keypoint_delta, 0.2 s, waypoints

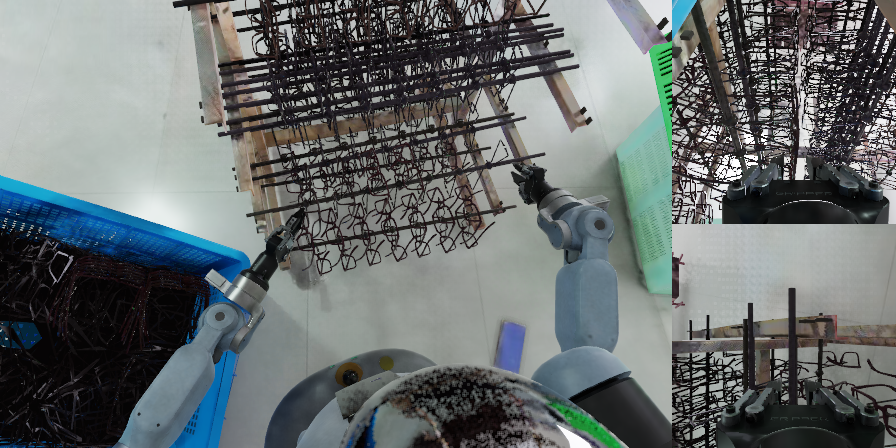R 458 904 519, -9 59 80, 13 81 -57, 25. L -79 841 365, 51 3 86, -1 -100 4, 25. Camera 1389, 0 93 38, 100 0 0

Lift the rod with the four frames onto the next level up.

R499508510499497503500504498 L489499488499495501499504501
